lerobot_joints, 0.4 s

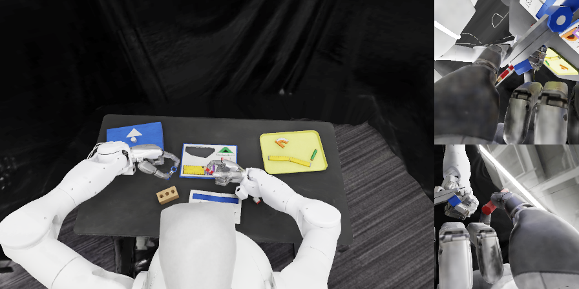R joints 58 -33 -4 67 -18 40 38, 405 -11 220, -41 69 60, -60 -70 40, 11, tips -40 -87 194, -40 -104 194, -22 -77 99, -3 -78 93, 16 -85 82. L joints 101 -60 -30 88 -68 13 39, 413 145 222, -41 -63 -66, 86 -50 -5, 36, tips -50 71 198, -51 116 198, -28 75 100, -8 77 94, 9 86 86. Camera 78 -28 1154, 43 -1 -90, -1 -100 0
{"right_j1.pos": 57.8, "right_j2.pos": -32.8, "right_j3.pos": -3.5, "right_j4.pos": 66.9, "right_j5.pos": -17.7, "right_j6.pos": 40.4, "right_j7.pos": 38.4, "right_grip.pos": 11, "right_thumb_x.pos": -40.3, "right_thumb_y.pos": -86.9, "right_thumb_z.pos": 193.9, "right_index_x.pos": -40.0, "right_index_y.pos": -103.6, "right_index_z.pos": 194.2, "right_middle_x.pos": -22.3, "right_middle_y.pos": -77.1, "right_middle_z.pos": 98.7, "right_ring_x.pos": -2.7, "right_ring_y.pos": -78.1, "right_ring_z.pos": 93.0, "right_little_x.pos": 15.9, "right_little_y.pos": -85.0, "right_little_z.pos": 82.5, "left_j1.pos": 101.4, "left_j2.pos": -60.0, "left_j3.pos": -29.9, "left_j4.pos": 88.3, "left_j5.pos": -67.9, "left_j6.pos": 13.2, "left_j7.pos": 39.4, "left_grip.pos": 38, "left_thumb_x.pos": -49.8, "left_thumb_y.pos": 70.5, "left_thumb_z.pos": 198.2, "left_index_x.pos": -51.2, "left_index_y.pos": 116.5, "left_index_z.pos": 197.8, "left_middle_x.pos": -27.6, "left_middle_y.pos": 74.9, "left_middle_z.pos": 99.9, "left_ring_x.pos": -7.9, "left_ring_y.pos": 76.9, "left_ring_z.pos": 94.0, "left_little_x.pos": 9.4, "left_little_y.pos": 85.9, "left_little_z.pos": 86.2}

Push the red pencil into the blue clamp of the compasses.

{"right_j1.pos": 52.1, "right_j2.pos": -26.6, "right_j3.pos": 6.6, "right_j4.pos": 60.3, "right_j5.pos": -25.6, "right_j6.pos": 45.1, "right_j7.pos": 39.5, "right_grip.pos": 0, "right_thumb_x.pos": -40.5, "right_thumb_y.pos": -86.3, "right_thumb_z.pos": 194.3, "right_index_x.pos": -39.8, "right_index_y.pos": -103.2, "right_index_z.pos": 194.0, "right_middle_x.pos": -22.3, "right_middle_y.pos": -77.2, "right_middle_z.pos": 98.6, "right_ring_x.pos": -2.7, "right_ring_y.pos": -78.1, "right_ring_z.pos": 93.0, "right_little_x.pos": 15.9, "right_little_y.pos": -85.0, "right_little_z.pos": 82.5, "left_j1.pos": 86.3, "left_j2.pos": -61.1, "left_j3.pos": -10.3, "left_j4.pos": 87.6, "left_j5.pos": -70.0, "left_j6.pos": 19.8, "left_j7.pos": 39.5, "left_grip.pos": 31, "left_thumb_x.pos": -50.0, "left_thumb_y.pos": 70.2, "left_thumb_z.pos": 198.3, "left_index_x.pos": -51.2, "left_index_y.pos": 116.5, "left_index_z.pos": 197.8, "left_middle_x.pos": -27.6, "left_middle_y.pos": 74.9, "left_middle_z.pos": 99.9, "left_ring_x.pos": -7.8, "left_ring_y.pos": 76.8, "left_ring_z.pos": 94.2, "left_little_x.pos": 9.4, "left_little_y.pos": 86.0, "left_little_z.pos": 86.1}
